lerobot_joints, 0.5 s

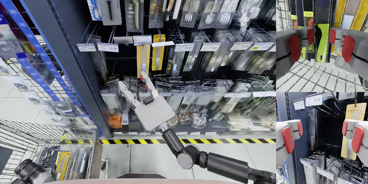R joints -86 99 -153 55 -135 -48 -43, 548 45 994, 85 50 18, 51 -86 0, 106. L joints -66 -80 108 -86 15 69 -38, 162 589 480, -5 29 -96, 16 -94 -29, 42. Torso joints 46. Base. Camera 80 1 1461, 64 2 -77, 1 -100 -2
{"right_j1.pos": -86.3, "right_j2.pos": 98.7, "right_j3.pos": -153.0, "right_j4.pos": 55.2, "right_j5.pos": -134.7, "right_j6.pos": -48.2, "right_j7.pos": -43.0, "right_grip.pos": 100, "left_j1.pos": -65.9, "left_j2.pos": -80.5, "left_j3.pos": 108.2, "left_j4.pos": -86.1, "left_j5.pos": 14.6, "left_j6.pos": 69.5, "left_j7.pos": -38.4, "left_grip.pos": 40, "t1.pos": 46.4, "forward.pos": 0.0, "left.pos": 0.0, "turn_left.pos": 0.0}

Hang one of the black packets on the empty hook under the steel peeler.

{"right_j1.pos": -86.3, "right_j2.pos": 98.7, "right_j3.pos": -153.0, "right_j4.pos": 55.2, "right_j5.pos": -134.7, "right_j6.pos": -48.2, "right_j7.pos": -43.0, "right_grip.pos": 100, "left_j1.pos": -65.9, "left_j2.pos": -80.1, "left_j3.pos": 107.9, "left_j4.pos": -86.2, "left_j5.pos": 14.1, "left_j6.pos": 69.3, "left_j7.pos": -38.0, "left_grip.pos": 39, "t1.pos": 46.4, "forward.pos": 0.0, "left.pos": 0.0, "turn_left.pos": 0.0}
